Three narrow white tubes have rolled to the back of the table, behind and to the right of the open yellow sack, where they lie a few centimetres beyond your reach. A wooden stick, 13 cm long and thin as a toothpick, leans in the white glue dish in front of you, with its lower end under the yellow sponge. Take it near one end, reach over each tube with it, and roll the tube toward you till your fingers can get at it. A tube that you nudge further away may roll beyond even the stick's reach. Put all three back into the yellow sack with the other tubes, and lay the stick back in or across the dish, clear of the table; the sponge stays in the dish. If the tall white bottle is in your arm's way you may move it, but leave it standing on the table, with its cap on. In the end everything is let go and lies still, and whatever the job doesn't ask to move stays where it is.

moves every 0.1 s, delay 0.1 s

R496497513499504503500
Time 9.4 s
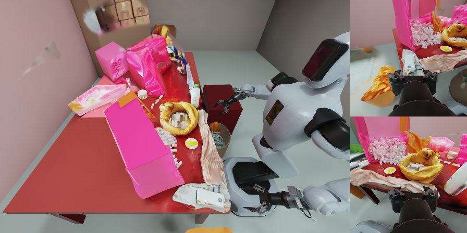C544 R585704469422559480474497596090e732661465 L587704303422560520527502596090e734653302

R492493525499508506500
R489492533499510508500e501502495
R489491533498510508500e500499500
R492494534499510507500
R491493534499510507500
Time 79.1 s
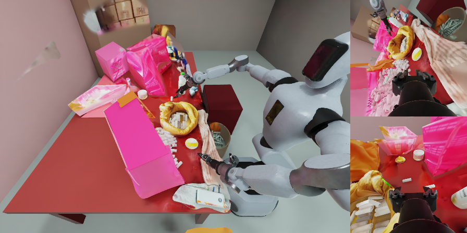C544 R499703524434573515523501597088e635622520 L539704365454553571559578481029e603586276

R501525531
R500525530501499502500
R499524529501498503500
R501526531
R501525531501499501500
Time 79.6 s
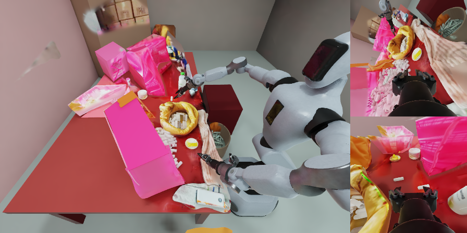C544 R498716539430570513520501598088e633626519 L539704365454553571559578481029e603586276

R500514520
R502513519501500501500
R498512516
R501516518501500501500
R500509513
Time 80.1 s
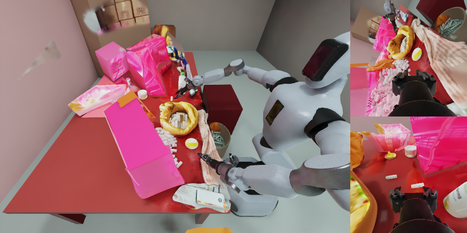C544 R498723548428568513518501598088e629630518 L539704365454553571559578481029e603586276

R500508510
R499507508501499501500
R500507509
R501507508
R499505506
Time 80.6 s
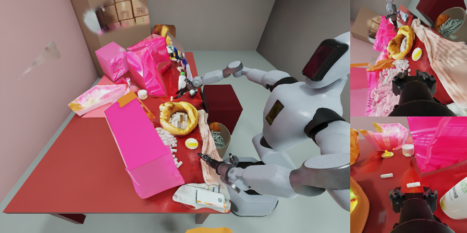C544 R498726553428568513518500598088e627632516 L539704365454553571559578481029e603586276

R499505505500499501500
R499504505
R500504506
R500503504
R500502502
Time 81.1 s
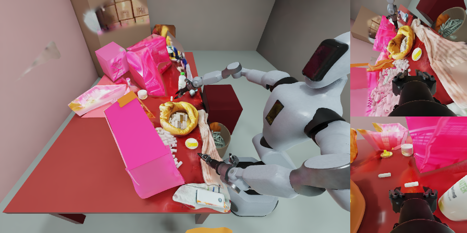C544 R498728555427567512517500599088e626634515 L539704365454553571559578481029e603586276

hold
hold
R499500498
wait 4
R493505501
R487511502500500499500
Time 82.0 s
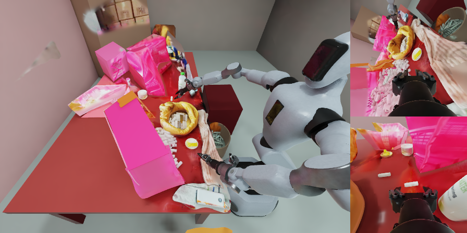C544 R497729555427567512517500599088e623635513 L539704365454553571559578481029e603586276

R485515502
R487515506500501498500
R490513508500502498500
R490510507
R496505507501501499462
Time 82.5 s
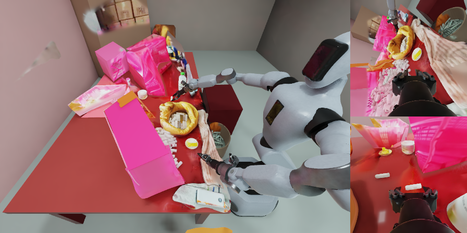C544 R490736555428569511516501599088e613642505 L539704365454553571559578481029e603586276

R501501507501501499462
R503499505500501499471
R501499502500500499487
R500499501500500500487
R500499501500500500487
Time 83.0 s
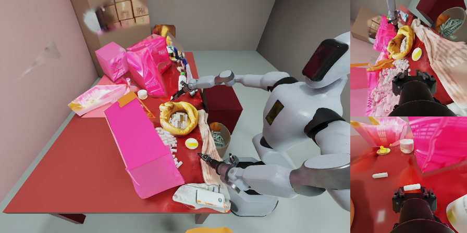C544 R490736556429570513517499599065e612642504 L539704365454553571559578481029e603586276

R501484492499501500490
R503468485499501499490
R503459466498501499490
R502463448498500498490
R502465438497500497490e529482519
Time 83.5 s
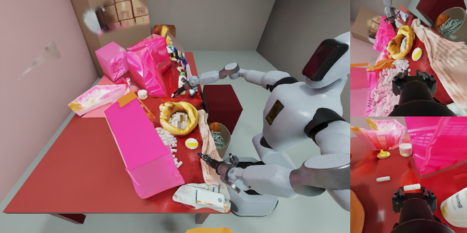C544 R493723549432572516522498598065e622632513 L539704365454553571559578481029e603586276

R503463442497500497490e524488514
R504462445498501498490
R506463447498501498490
R505463446498500498490
R506463450498501498490
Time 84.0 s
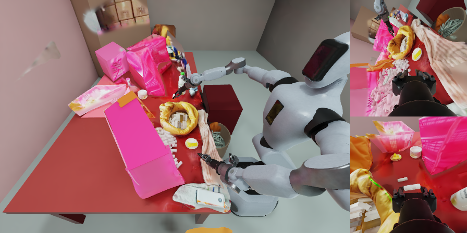C544 R497706524437576517526500597065e631626519 L539704365454553571559578481029e603586276

R505468456499501498490
R503473463499501498490
R501485479
R499494491
hold
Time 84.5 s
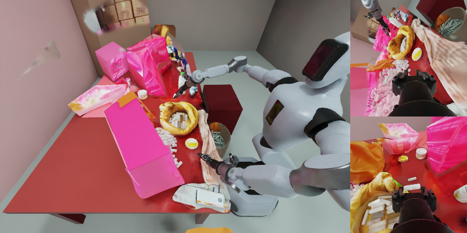C544 R498696511440578517528500596065e631623519 L539704365454553571559578481029e603586276

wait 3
R503495487
R505490476500501499490
R503487467499501499490
R502488466499501499490
R503495467499501498490
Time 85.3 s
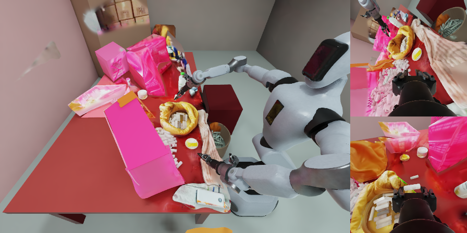C544 R501693501442580519530500595065e629623518 L539704365454553571559578481029e603586276

R503499467499501498490
R503503467499501499490
R504505467499501499490
R505509467499501498490
R506512468499501497490e485500492
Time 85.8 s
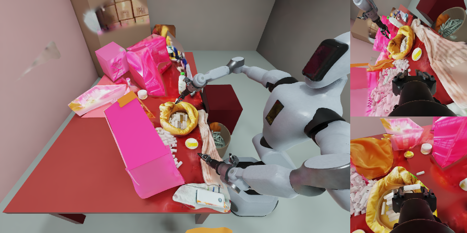C544 R503694486445582519533500594065e624624516 L539704365454553571559578481029e603586276

R505516471499501498490e486501492
R504516475500501499490
R504522480500501498490
R504528482
R503531486499501499490
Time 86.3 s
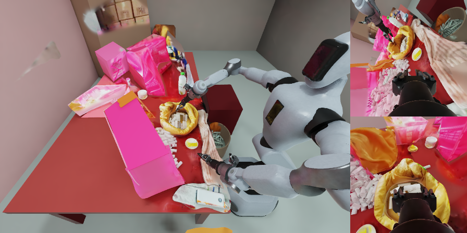C544 R505704474448583519535500594065e617627512 L539704365454553571559578481029e603586276

R503533488500502499490
R503534489
R502531489
R502521494e498514495
R501517495499500499490e499514496
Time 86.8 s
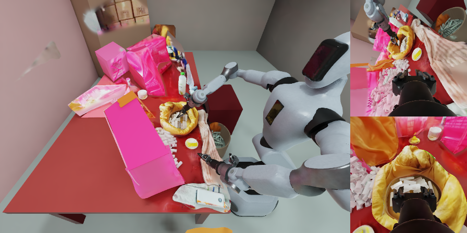C544 R507718468449584520536500593065e614632508 L539704365454553571559578481029e603586276

R500516496
R500515495
R500512496
R500510497
R500509498500501500490
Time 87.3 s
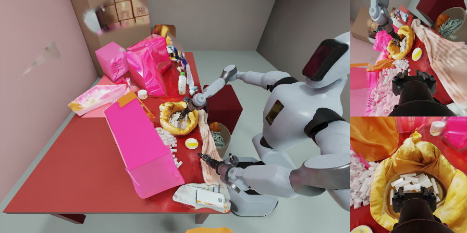C544 R507724466450585519536500593065e613636507 L539704365454553571559578481029e603586276

R500508498
R500507498
R500506499
R500506498
R500506498
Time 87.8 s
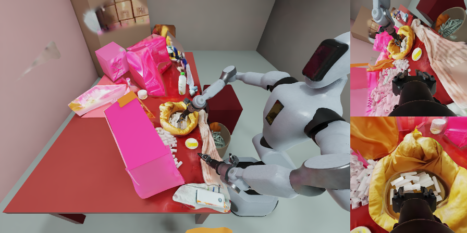C544 R507727465450585520537500593065e612638506 L539704365454553571559578481029e603586276

R499504499500500499517
R499502500500500499517
R499500500500501500514
hold
hold
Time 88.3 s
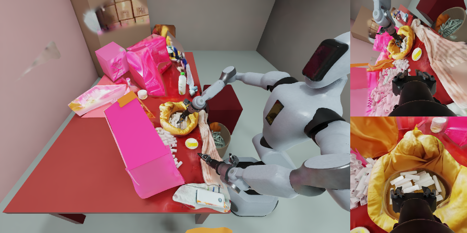C544 R507728465451585520537500593081e612638505 L539704365454553571559578481029e603586276

hold
hold
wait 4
R499481502500499500508
R498462503500499501508
R492446508500499502506
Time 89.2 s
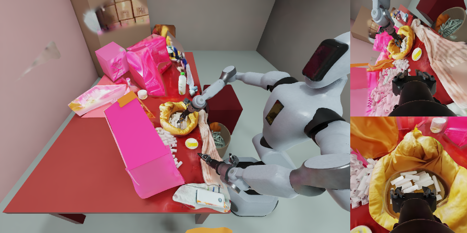C544 R507724466451585520537499593085e612637506 L539704365454553571559578481029e603586276

R492445510500497502500
R491452513500498503500e510491509
R493462512501498502500e509495507
R493472512501497502500
R490474516500497503500
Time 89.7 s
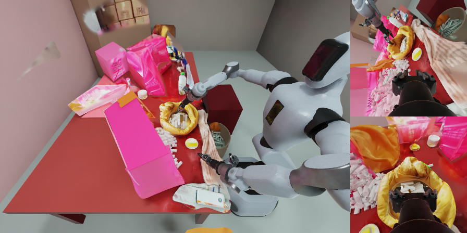C544 R503701472448583519533500594088e617630511 L539704365454553571559578481029e603586276

R487477521500497503500
R486481525501497503500
R485486528501497504500
R485489529501496504500
R485492530501496503500
